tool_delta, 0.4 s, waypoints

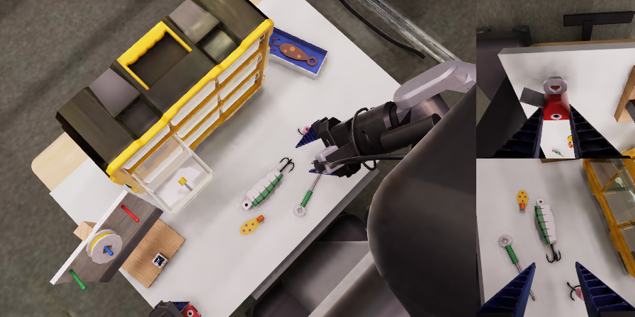R 148 917 182, -64 75 -17, -49 -23 84, 60. L -101 977 -148, 21 96 20, -68 -1 73, 35. Camera 1016, 0 98 19, 100 0 0

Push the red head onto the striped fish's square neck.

R533480618539529499501 L500500499500500500465
